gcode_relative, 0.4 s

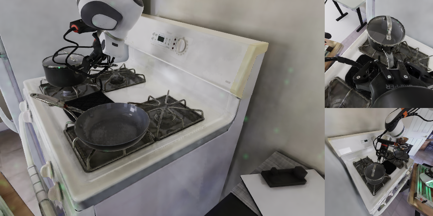R 504 229 125, -13 64 -76, 96 27 6, 48. Camera 76 -465 423, 68 52 -52, 63 -78 4

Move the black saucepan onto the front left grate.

G91 G1 X7.7 Y-36.6 Z55.1 A0.0 B0.0 C0.0 S48.4
